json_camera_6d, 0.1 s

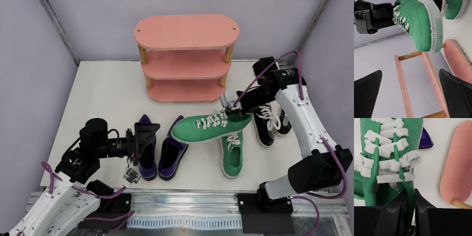R 179 -22 813, -71 32 62, -25 -95 20, 10. L -73 50 736, 96 -5 28, -24 40 89, 88. Camera 947, -2 -51 -86
{"right": {"position": [0.179, -0.022, 0.813], "rotation": [-0.652, 0.013, -0.758, -0.254, -0.946, 0.202], "gripper": 0.010}, "left": {"position": [-0.073, 0.050, 0.736], "rotation": [0.153, 0.916, -0.370, -0.237, 0.398, 0.886], "gripper": 0.088}}

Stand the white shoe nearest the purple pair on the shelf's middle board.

{"right": {"position": [0.174, -0.023, 0.807], "rotation": [-0.627, 0.005, -0.779, -0.249, -0.949, 0.194], "gripper": 0.000}, "left": {"position": [-0.073, 0.050, 0.736], "rotation": [0.153, 0.916, -0.370, -0.237, 0.398, 0.886], "gripper": 0.089}}
